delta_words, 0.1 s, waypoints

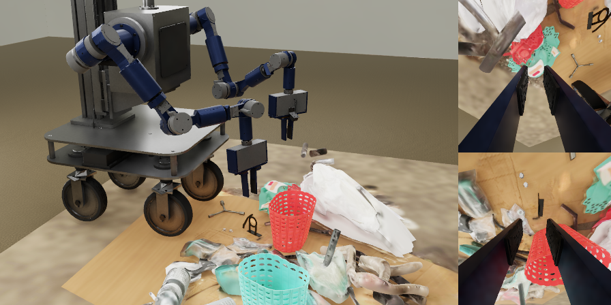R 73 766 1702, 7 100 -6, 72 -1 70, 32. L 225 649 1967, 0 100 0, -85 0 -53, 20. Camera 939, 0 34 94, 100 0 0

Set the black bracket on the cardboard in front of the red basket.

done
